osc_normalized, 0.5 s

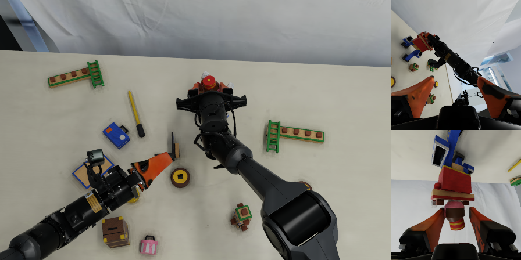R 521 -54 171, 87 6 -49, -8 100 -1, 56. L 279 43 262, 62 -78 -1, -26 -22 94, 99. Camera -17 -42 989, 46 2 -89, 4 -100 0

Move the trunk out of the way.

[-0.234, -0.013, 0.122, 0.000, 0.000, 0.000, -0.14, -0.049, -0.066, -0.081, 0.309, -0.171, -0.037, -1.00]
